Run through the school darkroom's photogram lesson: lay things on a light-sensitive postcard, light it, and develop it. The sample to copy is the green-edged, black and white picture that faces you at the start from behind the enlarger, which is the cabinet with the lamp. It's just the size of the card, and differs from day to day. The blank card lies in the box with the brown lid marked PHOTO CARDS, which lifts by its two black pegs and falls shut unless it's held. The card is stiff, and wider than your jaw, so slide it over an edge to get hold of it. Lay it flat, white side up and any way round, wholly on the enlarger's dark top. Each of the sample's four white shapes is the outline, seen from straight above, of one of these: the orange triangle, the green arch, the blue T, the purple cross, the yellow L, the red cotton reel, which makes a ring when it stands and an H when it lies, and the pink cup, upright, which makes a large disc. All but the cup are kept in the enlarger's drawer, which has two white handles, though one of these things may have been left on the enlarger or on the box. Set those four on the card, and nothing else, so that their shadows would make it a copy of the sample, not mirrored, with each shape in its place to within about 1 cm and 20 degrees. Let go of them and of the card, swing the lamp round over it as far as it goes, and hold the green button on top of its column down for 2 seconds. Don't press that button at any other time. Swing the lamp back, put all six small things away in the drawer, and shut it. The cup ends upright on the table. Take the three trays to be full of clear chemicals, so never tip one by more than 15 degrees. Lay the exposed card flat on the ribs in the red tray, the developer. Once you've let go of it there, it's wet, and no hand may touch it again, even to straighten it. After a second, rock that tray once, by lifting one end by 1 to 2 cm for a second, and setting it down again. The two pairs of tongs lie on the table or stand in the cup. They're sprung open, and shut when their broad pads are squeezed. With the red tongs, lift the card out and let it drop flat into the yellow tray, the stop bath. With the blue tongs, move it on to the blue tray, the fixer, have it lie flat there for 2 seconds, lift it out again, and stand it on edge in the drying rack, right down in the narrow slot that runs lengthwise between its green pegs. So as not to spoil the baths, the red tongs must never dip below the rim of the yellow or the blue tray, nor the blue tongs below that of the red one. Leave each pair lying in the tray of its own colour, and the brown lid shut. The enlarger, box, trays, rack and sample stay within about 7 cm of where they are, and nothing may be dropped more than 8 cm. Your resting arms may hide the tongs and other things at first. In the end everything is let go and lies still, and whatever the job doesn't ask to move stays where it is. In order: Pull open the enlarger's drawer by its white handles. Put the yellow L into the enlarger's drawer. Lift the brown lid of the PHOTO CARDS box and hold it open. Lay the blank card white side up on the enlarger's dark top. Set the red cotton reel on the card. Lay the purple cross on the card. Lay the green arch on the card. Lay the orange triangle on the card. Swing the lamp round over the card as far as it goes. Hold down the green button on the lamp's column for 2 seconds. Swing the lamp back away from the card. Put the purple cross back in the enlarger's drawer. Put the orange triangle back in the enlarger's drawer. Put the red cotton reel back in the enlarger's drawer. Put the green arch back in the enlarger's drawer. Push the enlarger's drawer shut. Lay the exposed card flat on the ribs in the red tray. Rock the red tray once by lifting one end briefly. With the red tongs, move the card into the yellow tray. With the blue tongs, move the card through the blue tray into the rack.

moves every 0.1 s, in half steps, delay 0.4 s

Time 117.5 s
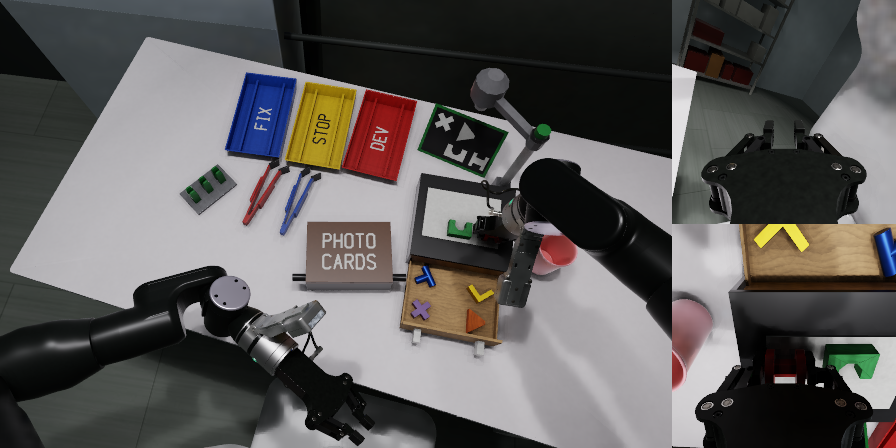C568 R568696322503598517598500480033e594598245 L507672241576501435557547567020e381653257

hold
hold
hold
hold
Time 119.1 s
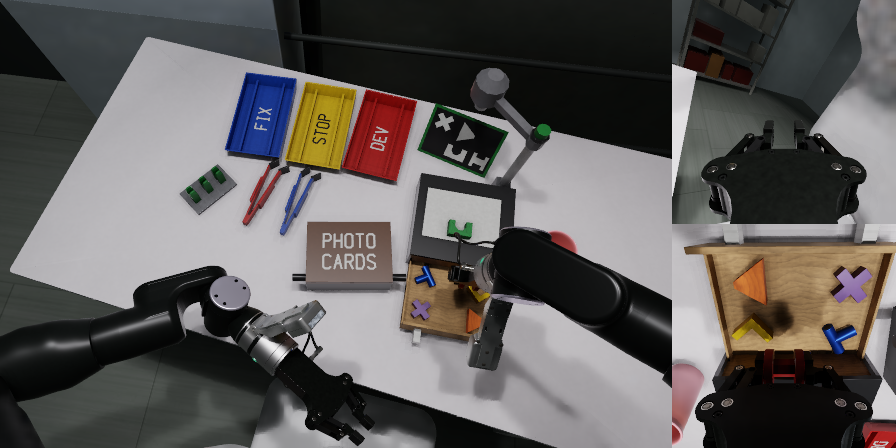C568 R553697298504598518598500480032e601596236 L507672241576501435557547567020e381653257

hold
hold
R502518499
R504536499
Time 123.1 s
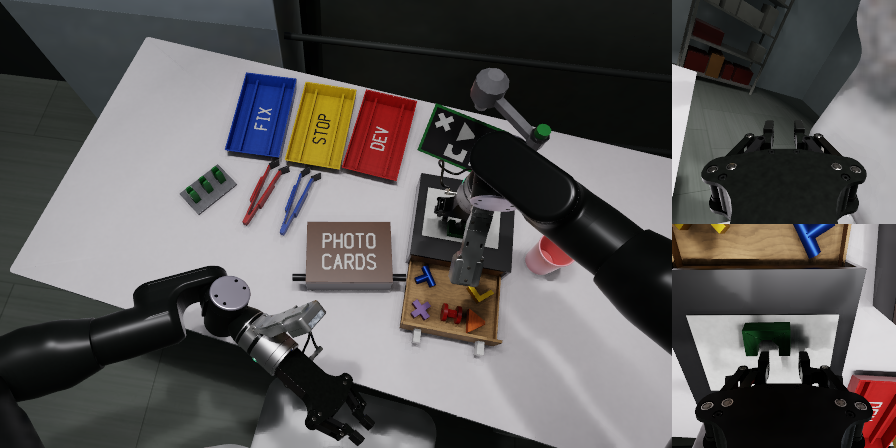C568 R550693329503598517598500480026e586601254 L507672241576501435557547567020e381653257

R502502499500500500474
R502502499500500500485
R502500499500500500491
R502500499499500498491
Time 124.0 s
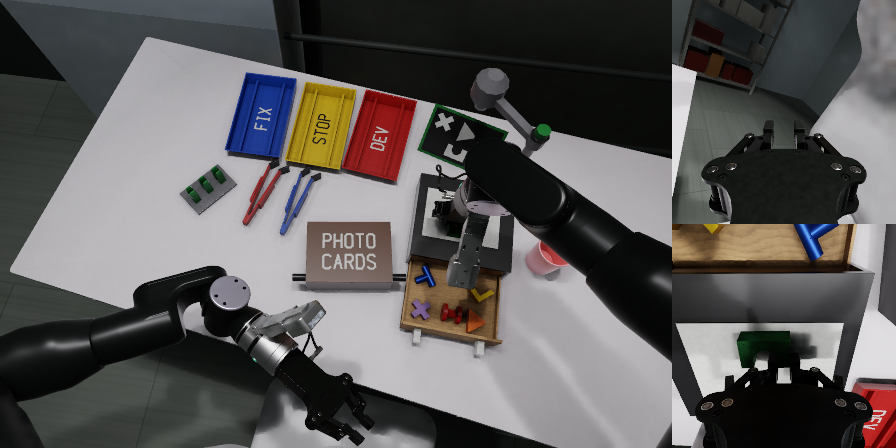C568 R550697329503598517598500480010e586603255 L507672241576501435557547567020e381653257

R499472498
R499442496
R492436463
R486448427
R480480396
R479502385
R491548413
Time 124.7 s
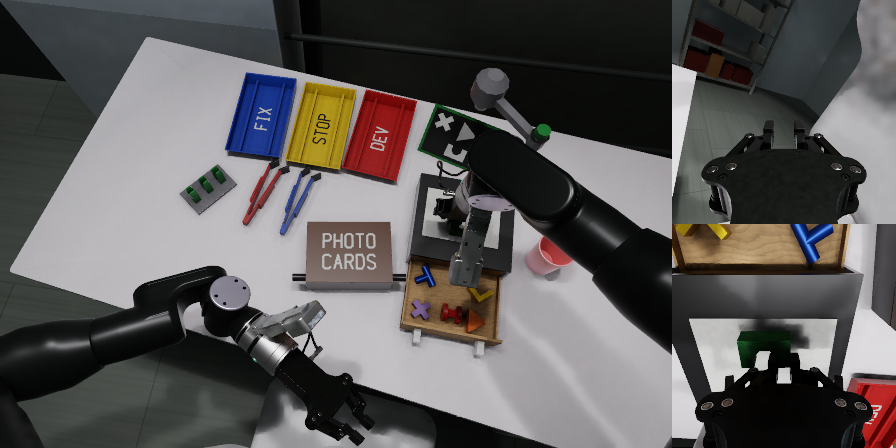C568 R550690327504599516598499480010e587600253 L507672241576501435557547567020e381653257

R505580449
R510580483
R510562506
R506530513
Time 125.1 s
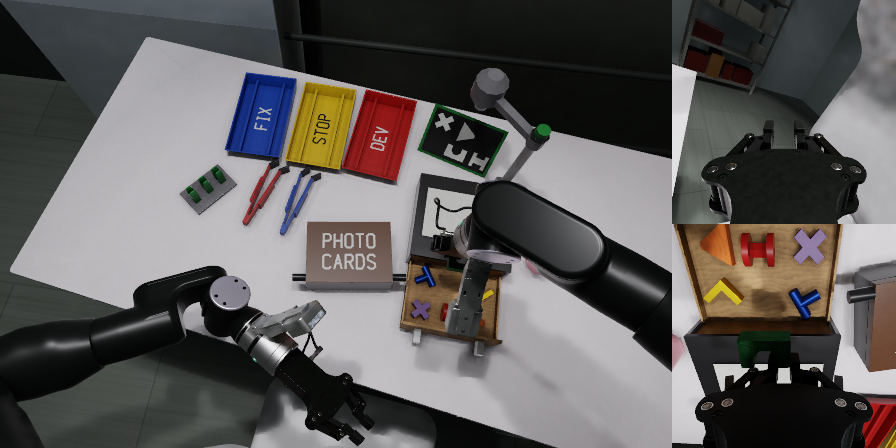C568 R546688309504598518598499480010e595597244 L507672241576501435557547567020e381653257

R501512502
hold
hold
hold
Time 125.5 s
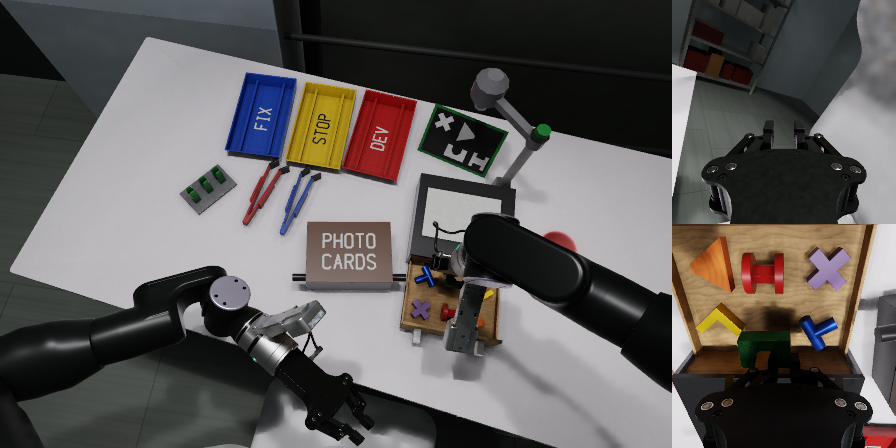C568 R548701306504598517598499480010e596602244 L507672241576501435557547567020e381653257

R498520501
R498540499
R498548494
R498544494
R499526498
R499510498
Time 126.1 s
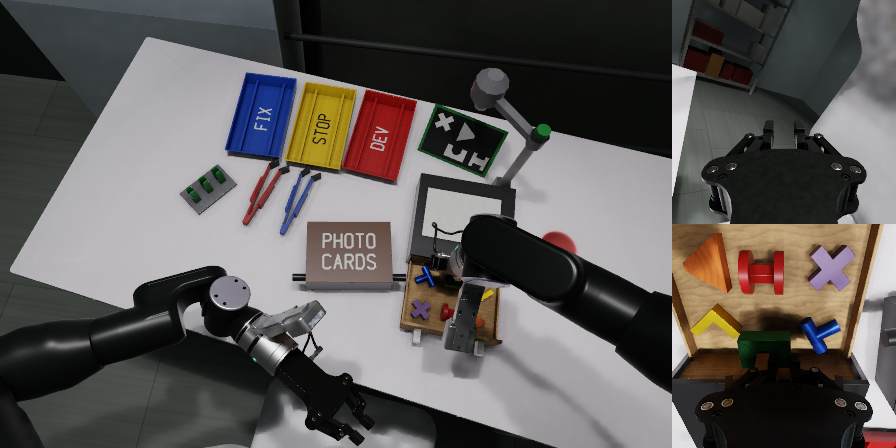C568 R548704307504598518598499480010e596604244 L507672241576501435557547567020e381653257

R500502500501500502514
R500502500501500502509
R501502498500500500507
hold
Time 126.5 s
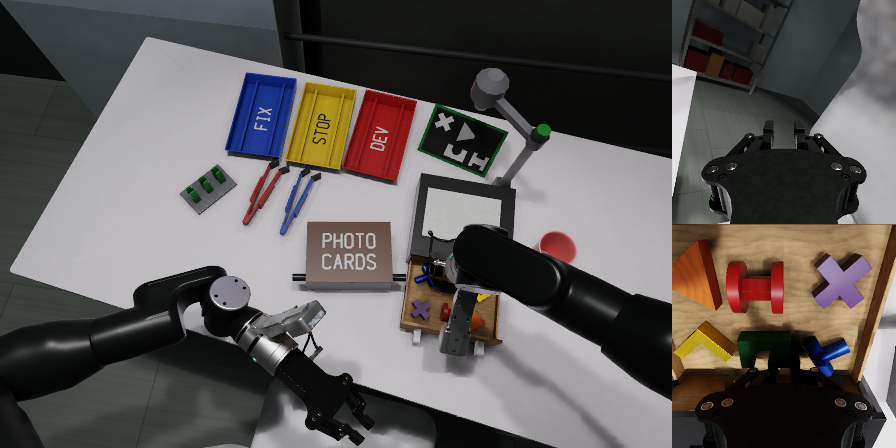C568 R548710306504598517598499480010e595607246 L507672241576501435557547567020e381653257

hold
hold
hold
hold
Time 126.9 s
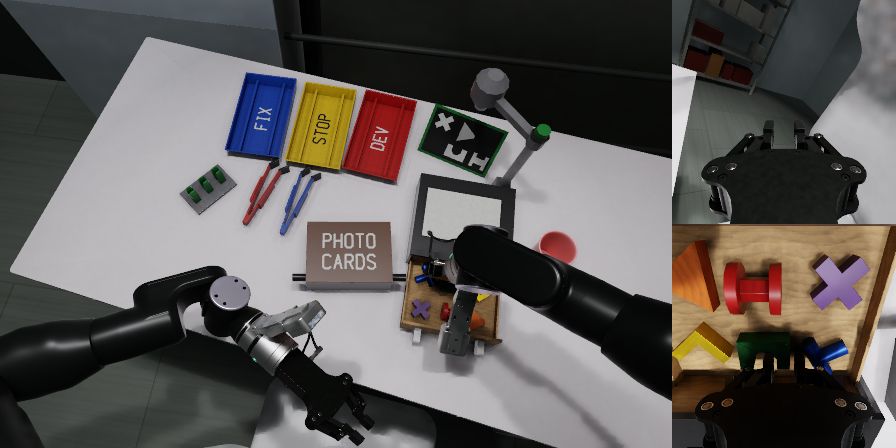C568 R548710306504598517598500481018e595607245 L507672241576501435557547567020e381653257

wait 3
R500470500 L497504534509496495506
R500438500501502502500 L496508568520492490506
R499442496502524506482 L495514609535486484505
R499462490502546508482 L492514629542484480500
R499484480503556510490 L494516638549484476500
R498494476503558512500 L500518637555484474500
R498500471501560512500 L509518630559486473500
R498498471501560512500 L512518625562488475500
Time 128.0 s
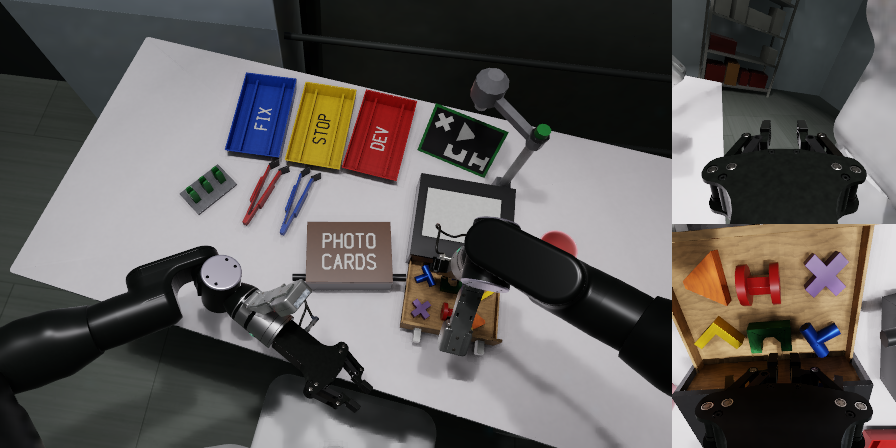C568 R548702305504599517595501468005e597604243 L506674255580504440557528577026e382652259

R499498473501560512500 L518516619562492477500
R499498473499560513500 L523516616562492477500
R499498473499560513500 L531516612562492477500
R499498473501560512500 L533518607563494479500e558510538
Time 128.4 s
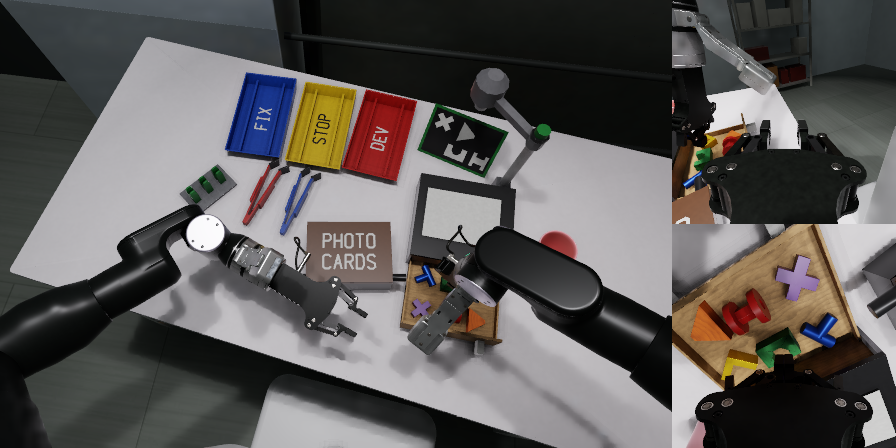C568 R548701300504598517572509431000e600606238 L506678281587511451550484585026e386653263

R497500474501560512500 L536518602563496481500e568510537
R497500474501560512500e509512479 L540520599564498483500
R497498474503560512500e510518476 L542516594562498483500
R499496475503558510500 L544512592560498484500
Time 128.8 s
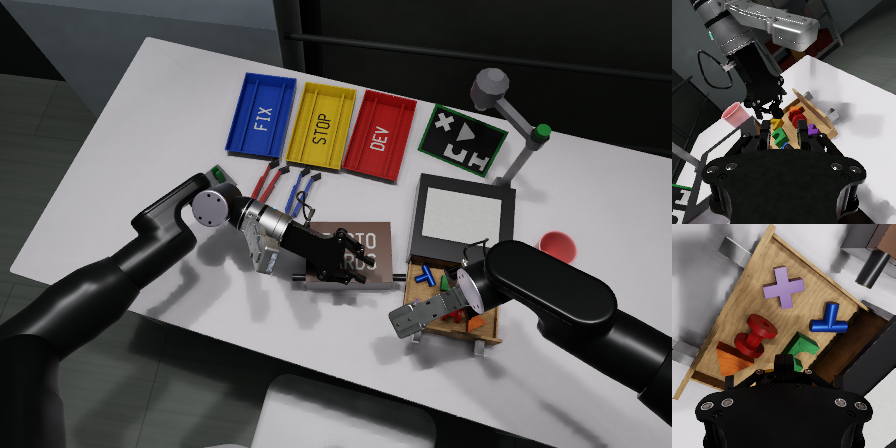C568 R549700295503599516534514407000e602608234 L511682303591516461540440569026e397657269

R499498473501558512500 L542510586556498487500
R499500473501560512500 L541518582561502489500
R498502471501562512500 L537528567556504491500e563452555
R508496475502566508500 L532536557550506493500e568452552
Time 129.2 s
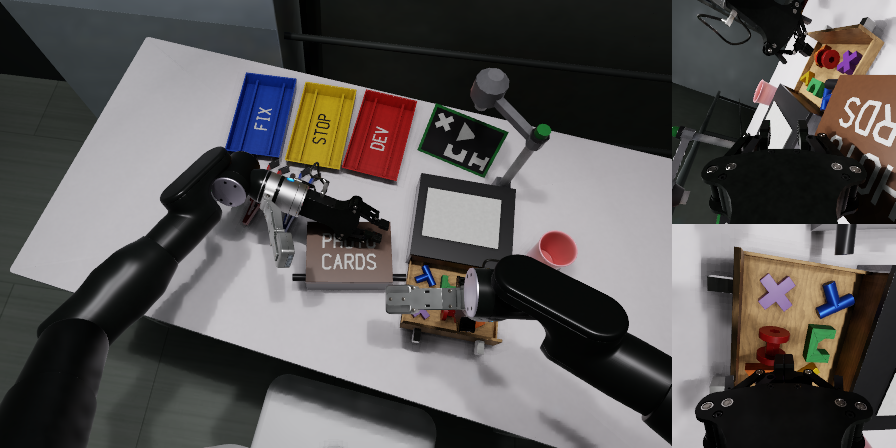C568 R549700290503599516489516402000e604611229 L519687322593521471531411534026e411659275

R515492473502578508500e505450496 L520550536534506497500e565460540
R522492465500590508500e509474479 L509558518520506499500e562470529
R526494458498600509500e511482472 L500542506509504502500e538482517
R528494451496606509500e512484468 L497518503
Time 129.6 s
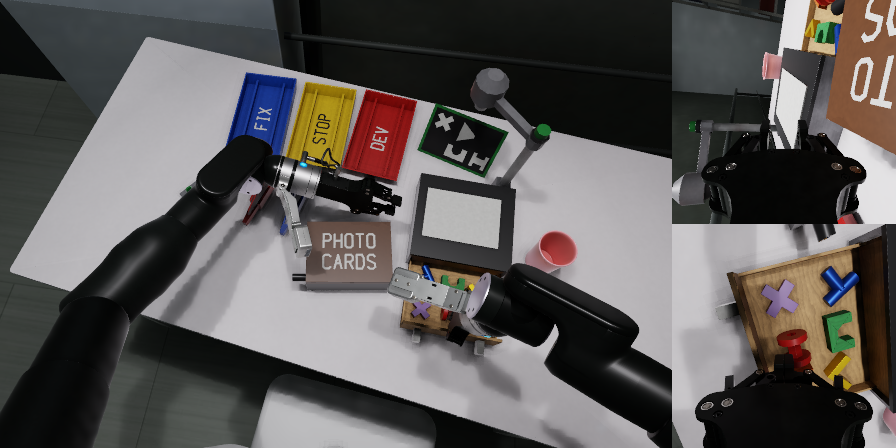C568 R546700285498599516456513411000e605612226 L525690334595523480524403507026e420655283

R531496446494612508500e513488463 L499498504
R534496441492612508500e512492461
R533500439490606509500e512496459
R524504446492590508500
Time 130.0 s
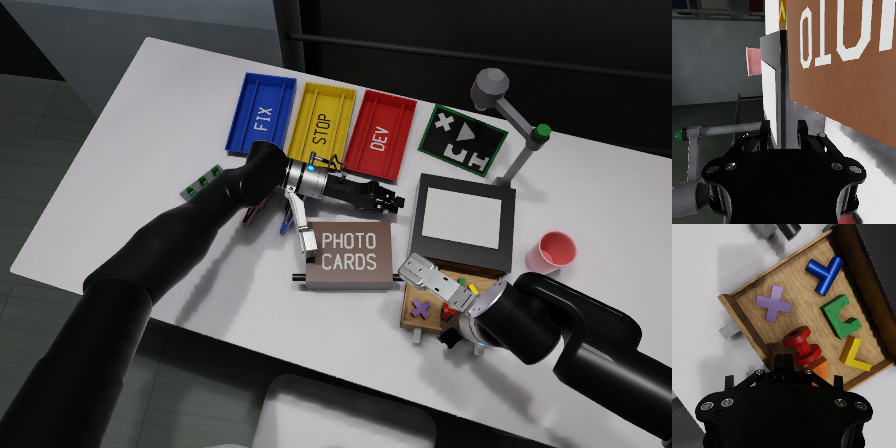C568 R545699283495598519428510431000e606608224 L527699337595524480523403495026e429650287

R510540475499544504500
R502574493501516502500
R507558525509508502500
R513526561519502501500 Le496490507
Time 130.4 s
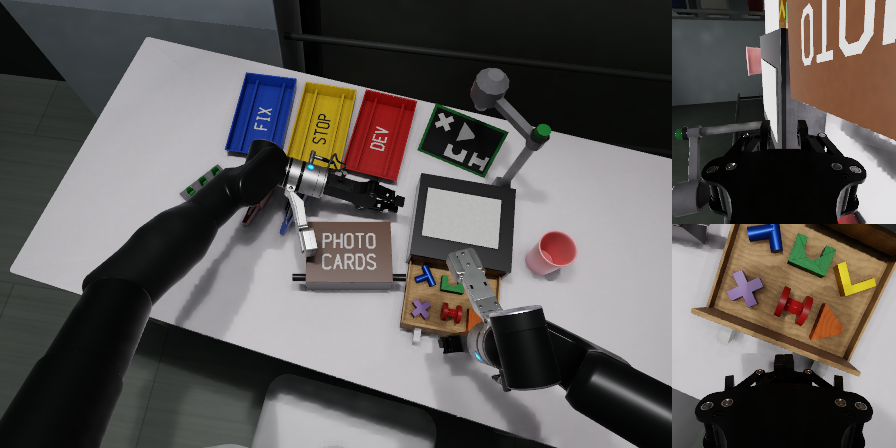C568 R548698276500598518401502489000e608607219 L527698337595524480523403495026e429650287

R518504580525500499500 Le496488507
R519500584527502499500 L496506499
R517500585527502499500
R517500585525502499500
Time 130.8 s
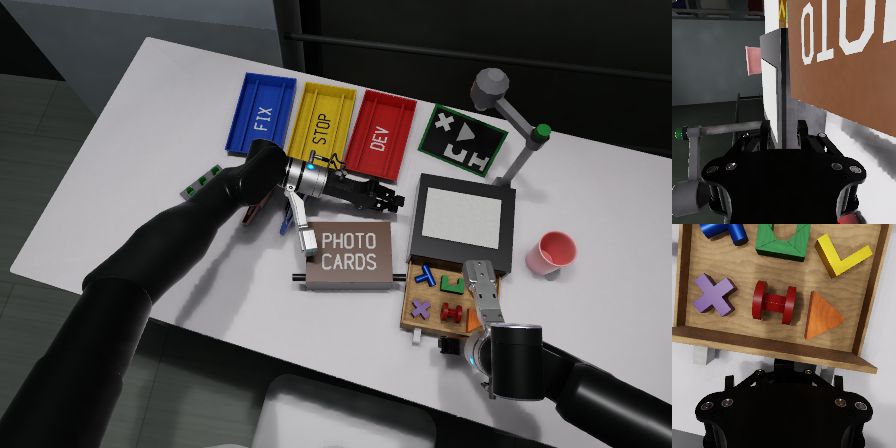C568 R550708278500597523400500503000e608611219 L527698338595523480523403495026e429649288

R516500574520500499500e494522510
R514500565518500499500e494522508
R509502547508502500500
R506502538
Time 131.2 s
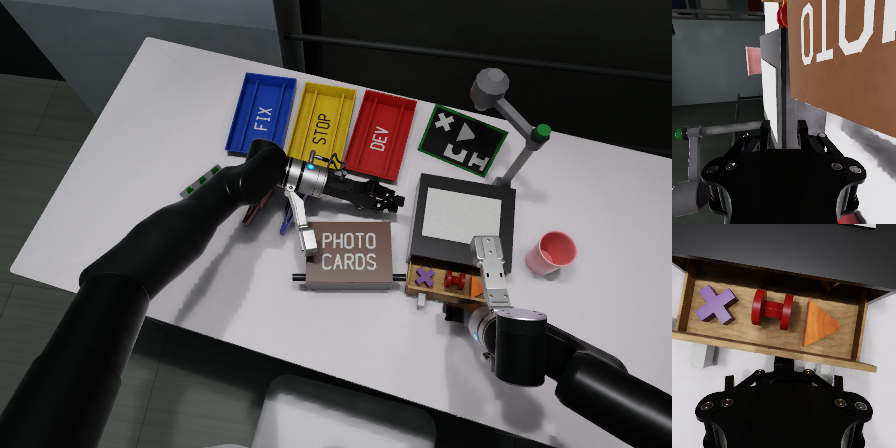C568 R554708295501591541400500503000e607612220 L527698338595524480523403495026e429648289

R502498524
R501496512 Le497492505
R499498504 Le497492505
R499498504 L499504498
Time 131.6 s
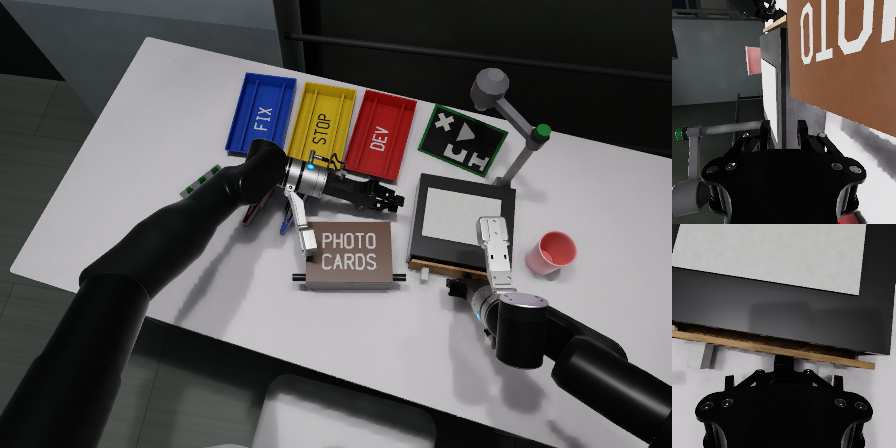C568 R556708306502587549400500504000e606615222 L527698338595524480523403495026e429648289

R499498504
R499498504
R499498504
R499498504
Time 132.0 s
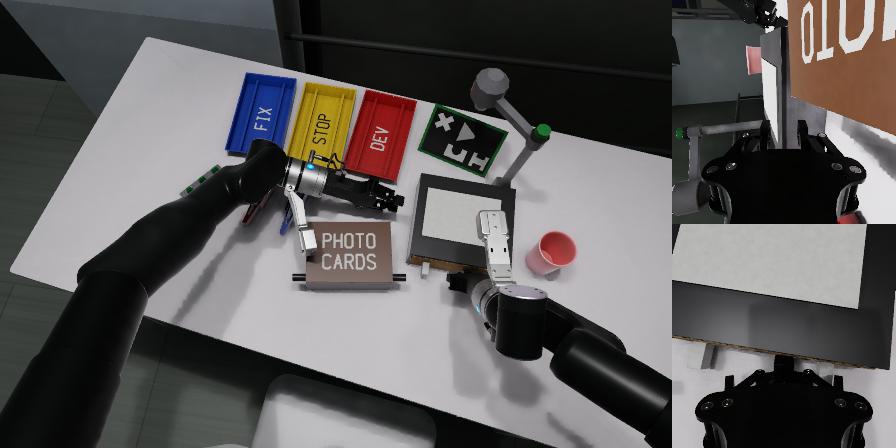C568 R557708308502587549400500504000e606615223 L527698338595524480523403495026e429647289

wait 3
R501470487502498499500 L514504496
R501442473501496498500 L529506492
R510426483499478488540 L534508489
R517426502498458476540 L532508489
R525430522498452471533 L517508493
R524440527497452474513 L505504496
R529450531495452474500
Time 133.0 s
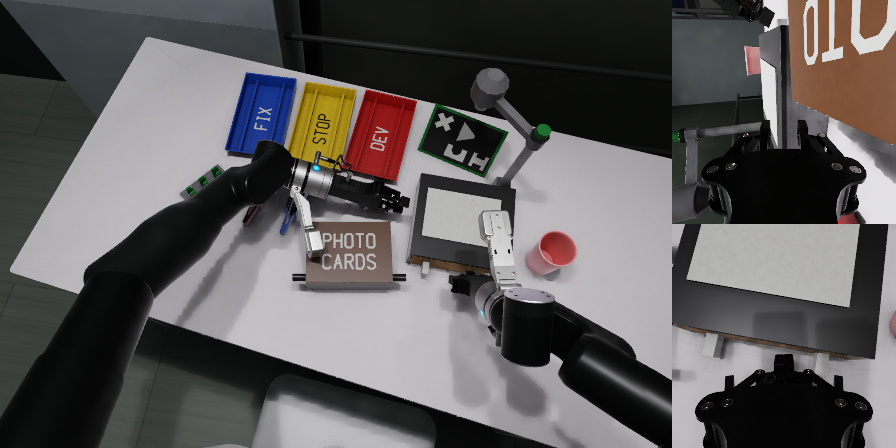C568 R556701305501587549400502499003e607612221 L531699337595524480523403494026e431647289

R534456532491452474500
R535466536487452475500
R534472540485452477500
R536484540480454479500
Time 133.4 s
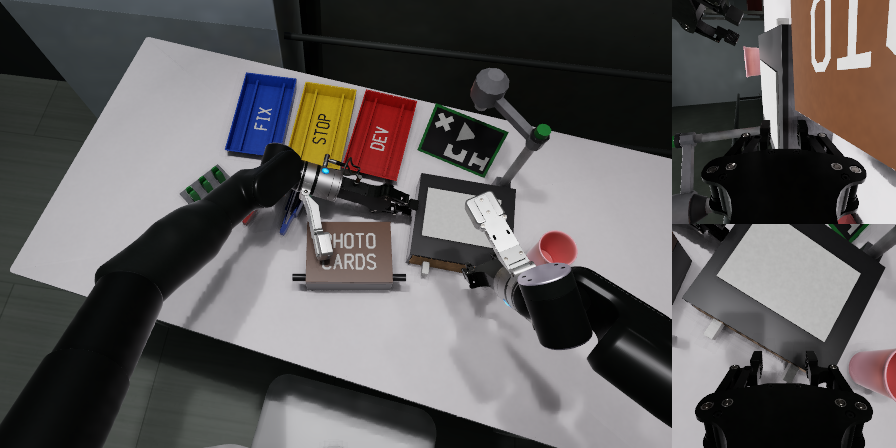C568 R560689308500588547409520464039e608605220 L534700336595524480523403494026e434648289

R536490542476454480500
R539504543473454485500 Le495492505
R541516545469454486500 Le496490507
R542536540468458488500 L498504499
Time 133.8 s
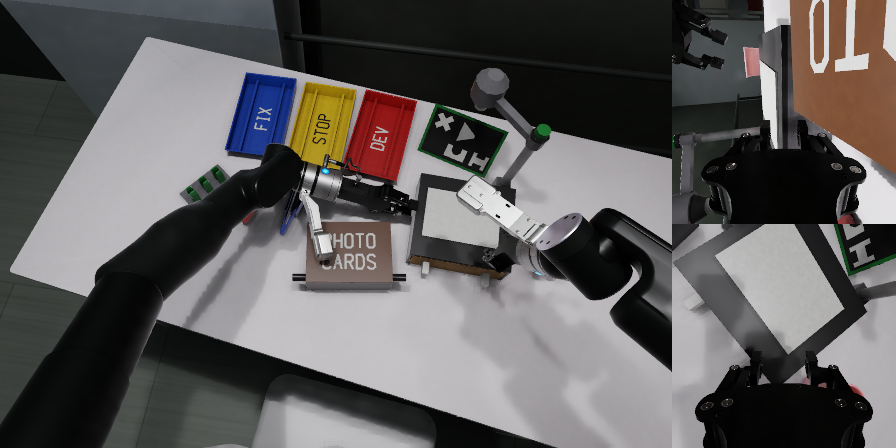C568 R566684314500593537432527432039e605596226 L534700336595524480523403494026e434648289

R535548538467462493500
R529548523474474495500
R521540515482482495500
R511524503489492499500
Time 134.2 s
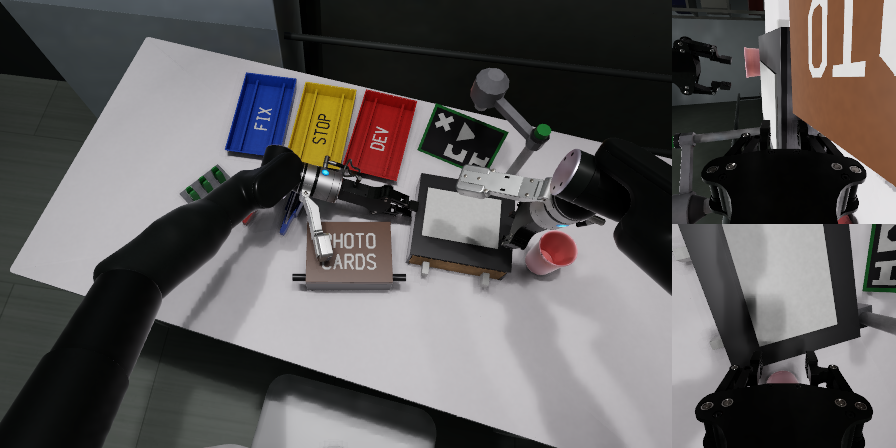C568 R572685322499599517462515409039e595588241 L534700336595524480523403495026e434647289

R504512501
R503506497
R499504496
R501504496
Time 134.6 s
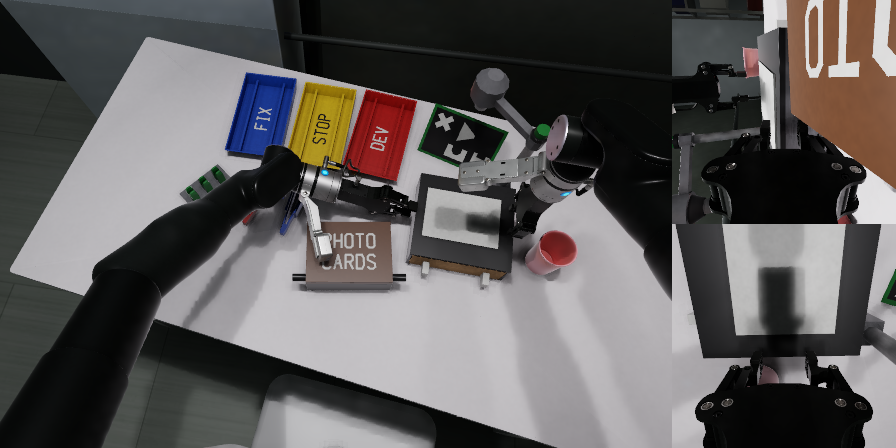C568 R576692327500600501480501402039e585592254 L534700336595524480523403495026e433647289

R501504496
R501504496
R501504496
R501504496
R499504496
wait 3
R499516498
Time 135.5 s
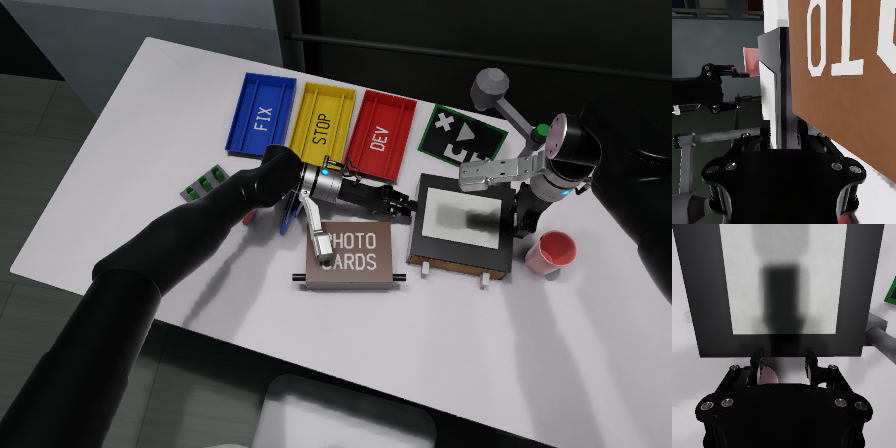C568 R577693327500600500480500402039e584593255 L534700336595524480523403495026e433647289

R498530499
R500534500
R501528502
R501516502
R500506500
R499504498
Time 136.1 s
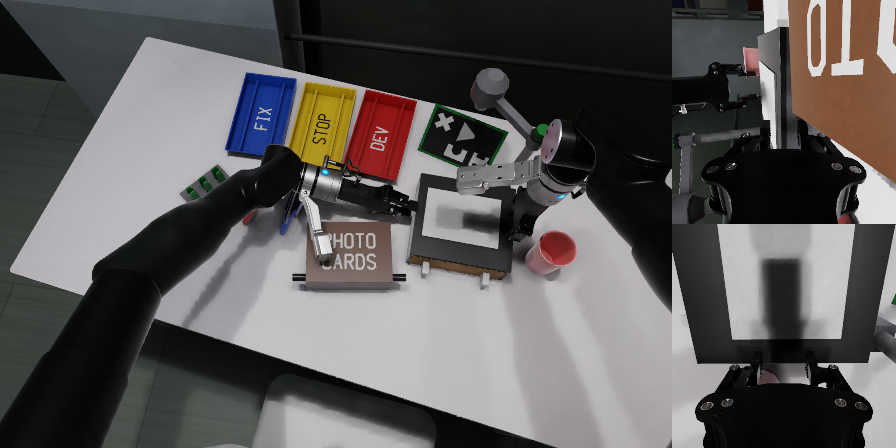C568 R577697327500600500480500402039e584595256 L534700336595524480523403495026e433647289

R499504498
R499504498
R499504498
R499504498
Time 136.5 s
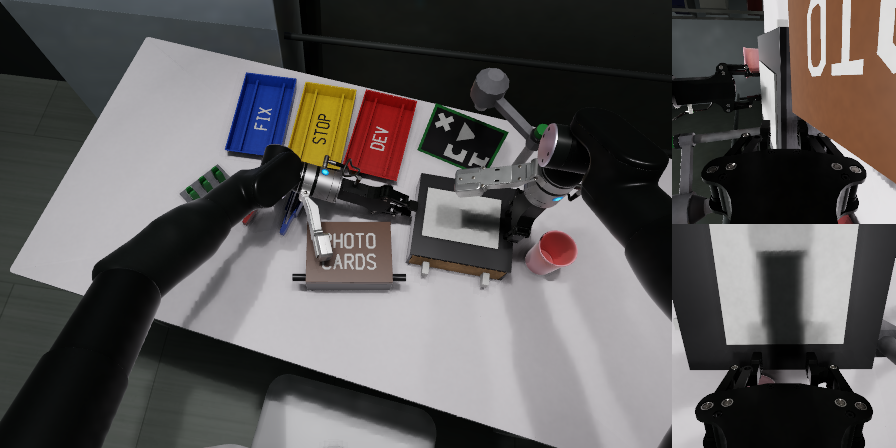C568 R577699327500600500479500402039e583596256 L534700336595524480523403495026e433647289

R499504498
R499504498
R499504498
R499504498
R499504498
R499504498
R490502501
R478498504
R464498506
R458500507
R459500509
R459500509
R458500507
R460500507
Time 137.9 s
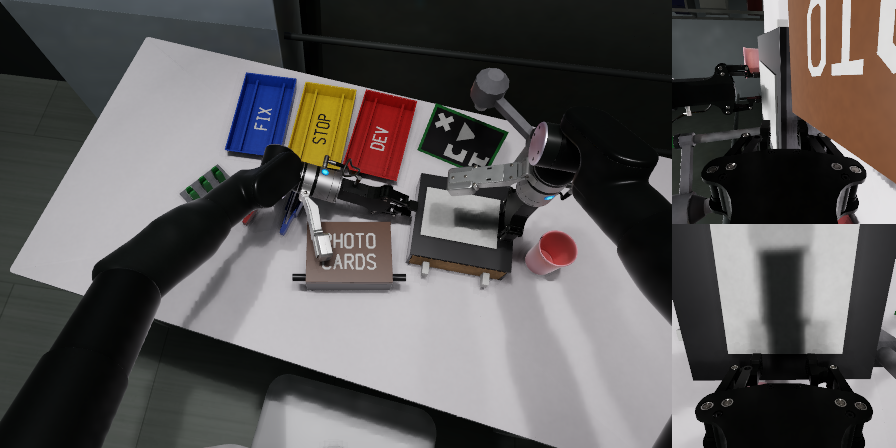C568 R573699328500600500479500402039e582596257 L534700336595524480523403495026e433647289

R474500505
R488500503
R504484499
R510468497
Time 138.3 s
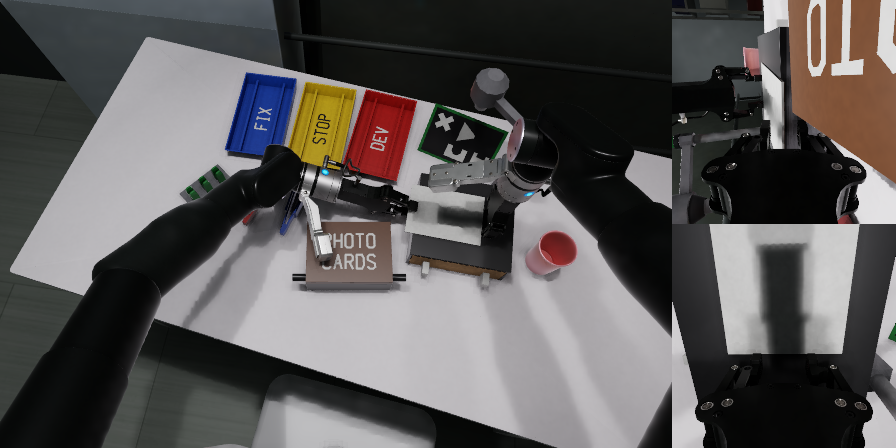C568 R566699329500600500479500402039e579596259 L534700336595524480523403495026e433647289

R511472501
R507486504
R502496501
hold
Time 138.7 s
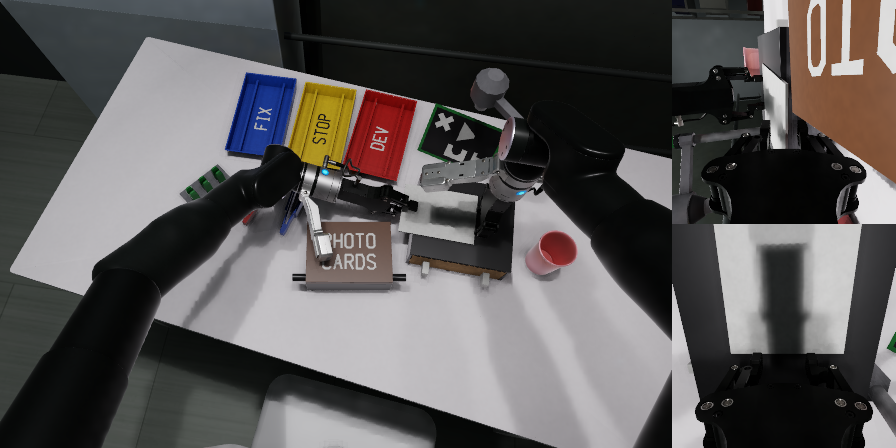C568 R564698329500600499480499402039e578596260 L534700336595524480523403495026e433647289

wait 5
R506480498 L500500500500500500474
R512458497 L500500500500500500474
R512452499 L500500500500500500485
R508458500 L500502500501500502495
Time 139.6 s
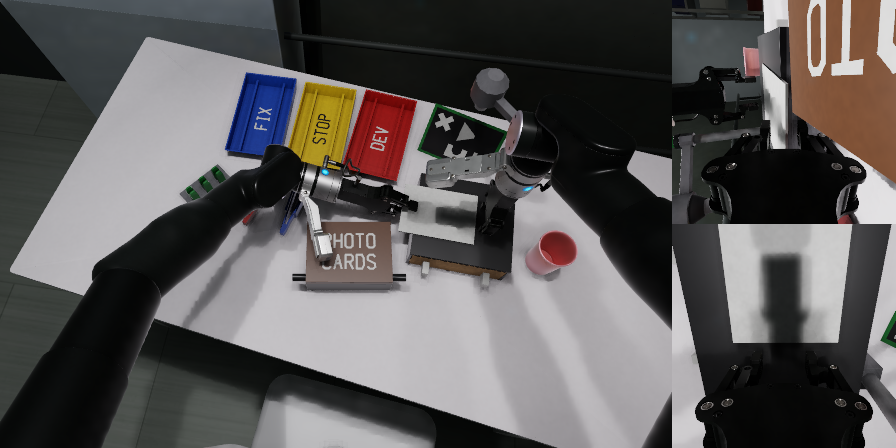C568 R565695330500600500480500402039e579593259 L534700336595524480523403495026e433647289

R504478499 L500504500501500502495
R500492500 L498504501500500500495
hold
L498504501
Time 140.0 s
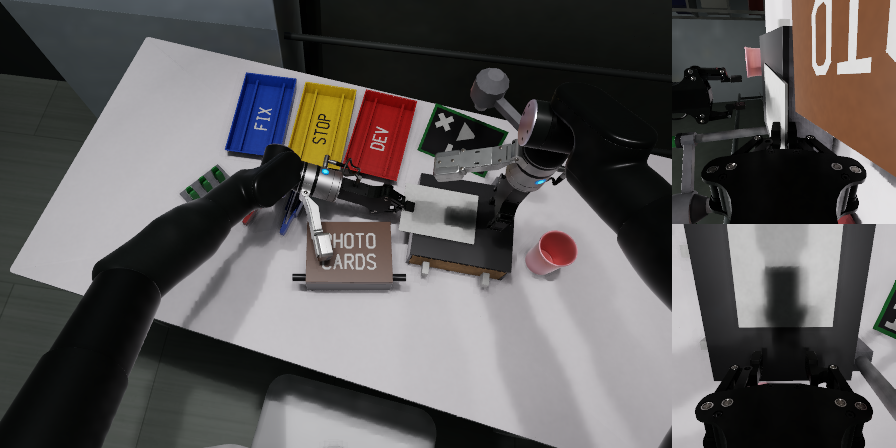C568 R567688329500600500479500402039e580590257 L534699336595524480523403495006e433647289

L499504498
L499504498
hold
L500504500
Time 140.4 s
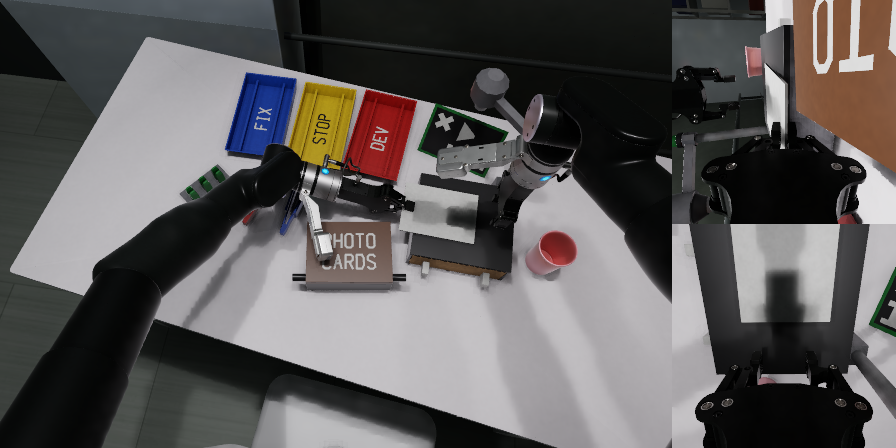C568 R567686329500600500479500402039e580588257 L534699336595523480523403495006e434647290

L500504500
hold
L498504499
L498504499
hold
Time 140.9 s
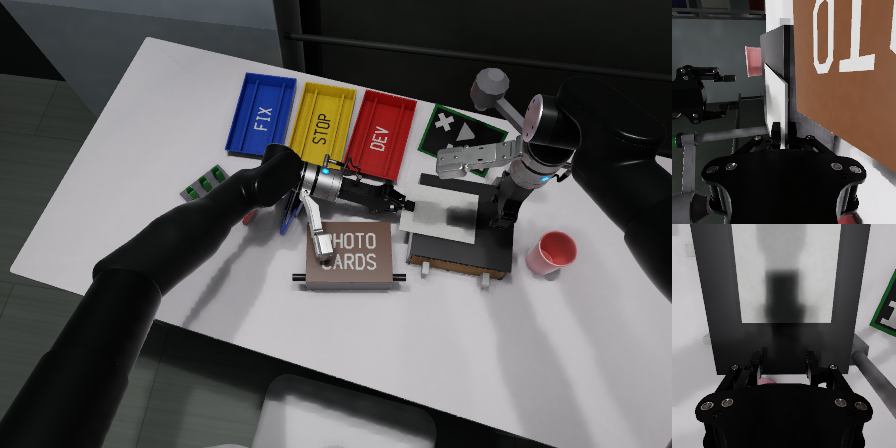C568 R567686329500600500480500402039e580588257 L534699336595523480523403495006e434647289

L498476501498498492495
L497450503495496483495
L491454519497476482496
L486472533499456488500
L478480533497448490500
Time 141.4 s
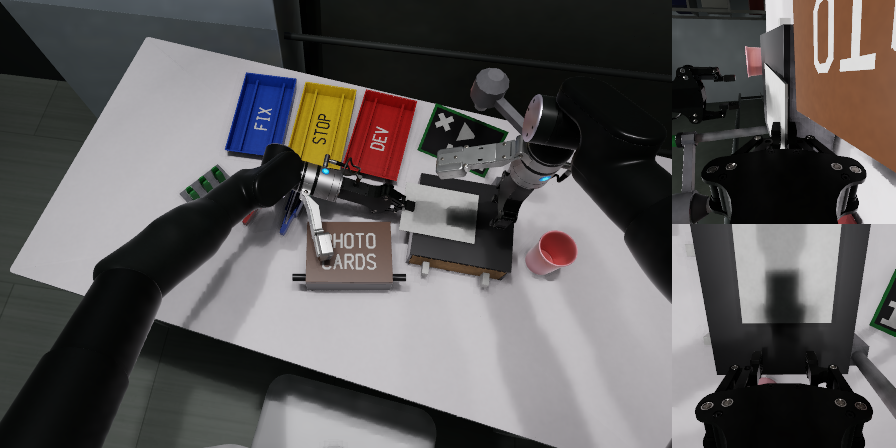C568 R567686329500600500480500402039e580588257 L534699336595523480522403495005e432647289

L481480530498446492500
L481482530498446494499
L481486530500446494499
L484486531500446494499
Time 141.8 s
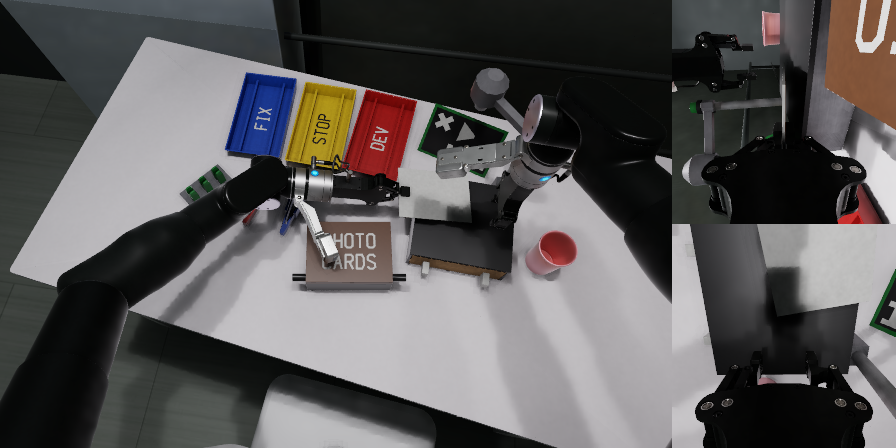C568 R567686329500600500480500402039e580588257 L531693343599515502516401499002e419651285

L483488529498446494499
L482486532498444494499
L486486533498446494499
L486488533501446496499
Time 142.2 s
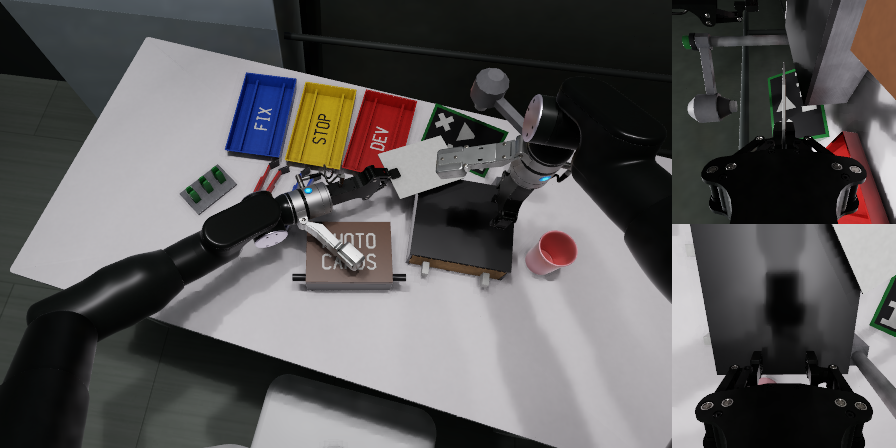C568 R567686329500600500480500402039e580588257 L526691352590513542513401503002e408658275

L485488535501444496499
L486492533498448494499
L488494532499454496499
L490494525499466498499
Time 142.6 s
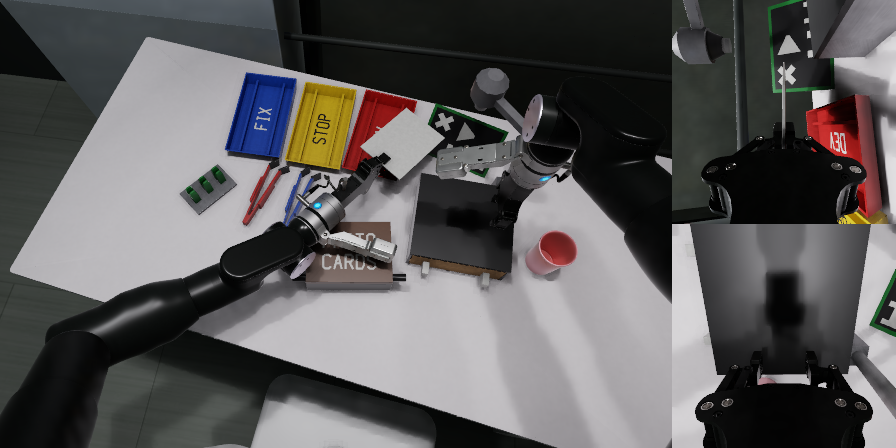C568 R567686329500600500480500402039e580588257 L521690360565512575509401508002e412664269

L497494518499478498499
L497492513501490498499
L500494506
L499494504
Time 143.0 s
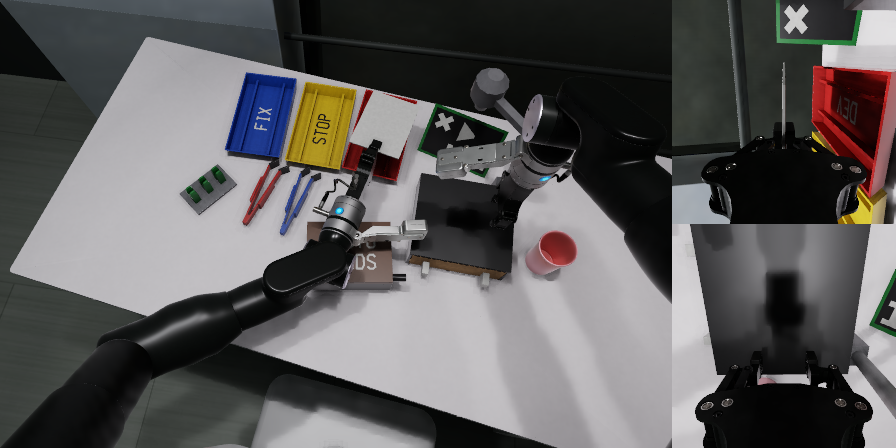C568 R567686329500600500480500402039e580588257 L517689367535511593505401510002e426669267

L499496502
L499496502
L499496502
L499496502
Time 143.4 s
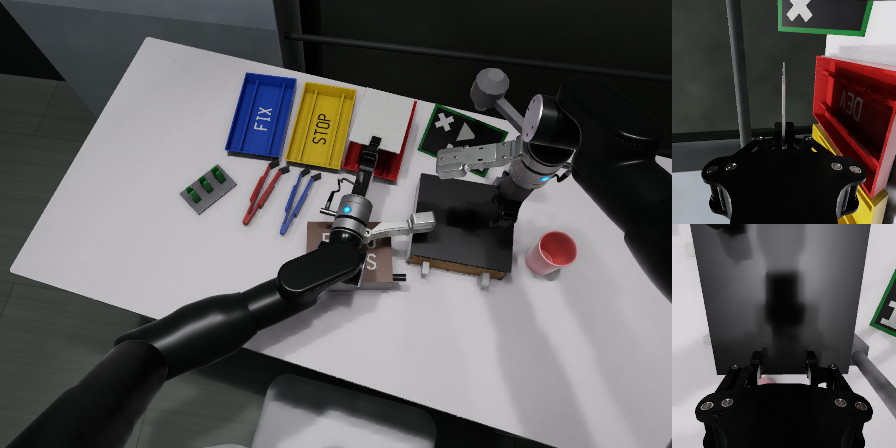C568 R567686329500600500480500402039e580588257 L517689368529511595504401510002e431669266

L501496502
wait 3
L506508521486498502499
L513520540473498507499
L519516553471500508499
L519522555469500508499
L510528535481498505499
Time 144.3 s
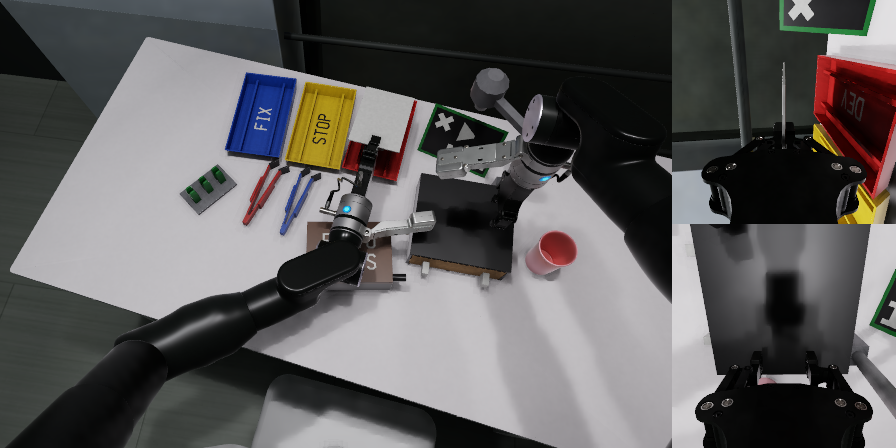C568 R567686329500600500480500402039e580588257 L517690369529513595504401512002e431669267

L505528517
L501528502
L498516499
L500502500500500500514
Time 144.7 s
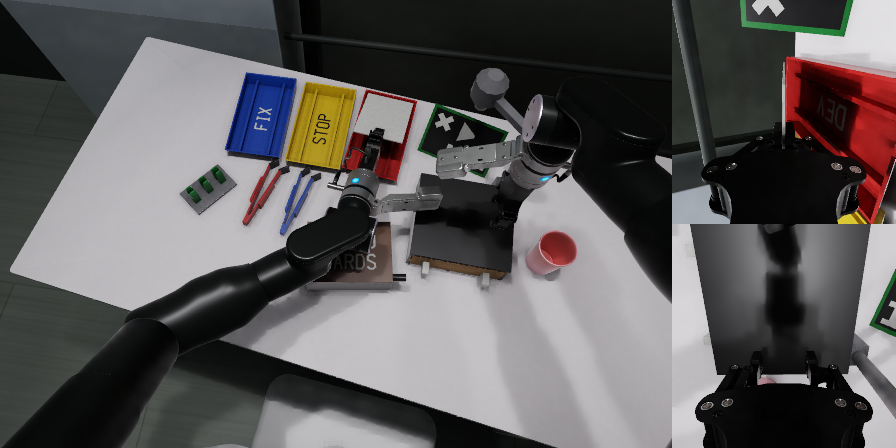C568 R567686329500600500480500402039e580588257 L520696378527534590509406533002e436663274

L502500499500500500512
L502500499500500500509
hold
hold
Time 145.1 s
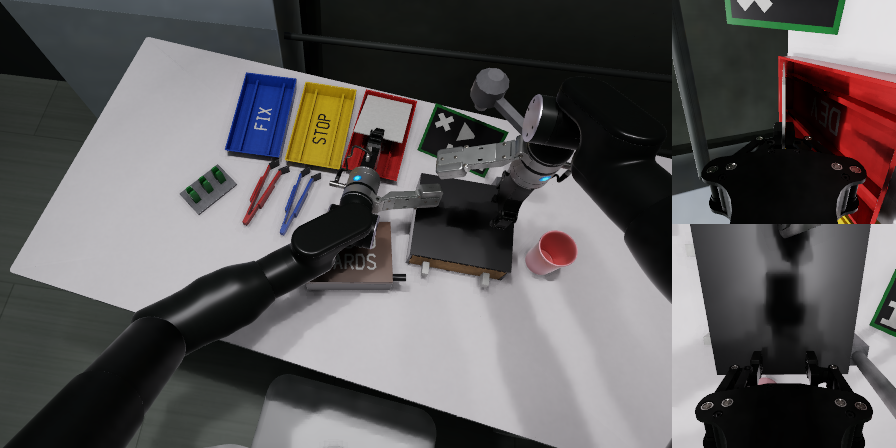C568 R567686329500600500480500402039e580588257 L520699379526535590509406534003e439663274

hold
hold
L499508496486500504500
L498516494473500507500
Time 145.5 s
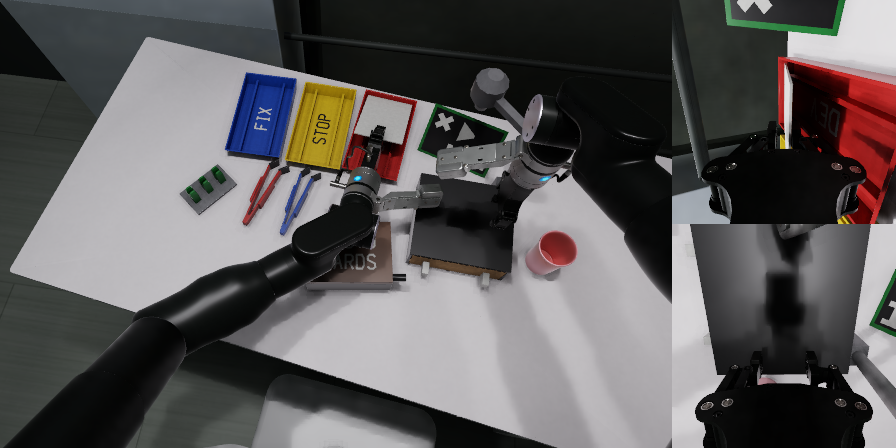C568 R567686329500600500480500402039e580588257 L520699379526535590509406534013e439663275

L499510496468502511500
L499510496464502512500
L497512497464500512500
L498512499464500512500
L500508500472500510500
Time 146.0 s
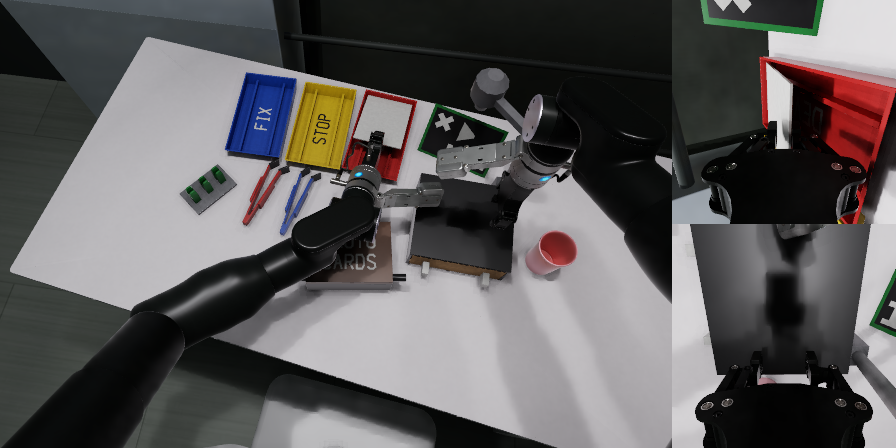C568 R567686329500600500480500402039e580588257 L520703377524549584513413547013e439660277

L499502502479500506500
L498498492488500503500
L494490487
L495484481500500500507
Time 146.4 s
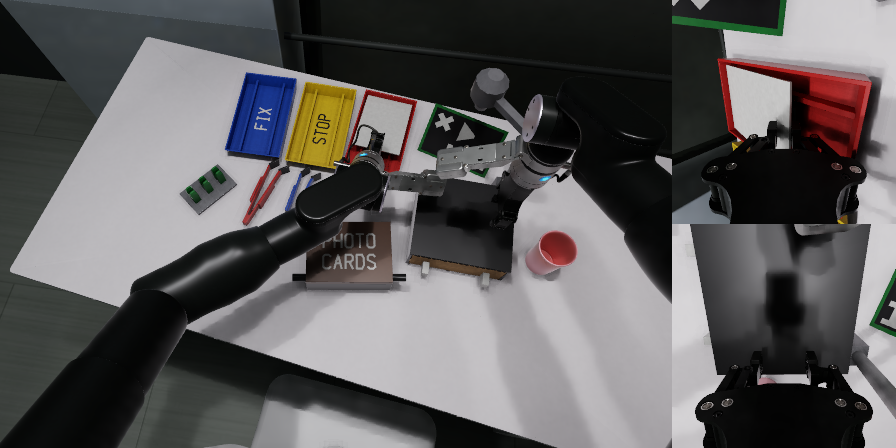C568 R567686329500600500480500402039e580588257 L519708376520571567520430568013e442653284

L494484479500500500507
L494480477500502500505
L494476477e472492510
L496484486e482490509
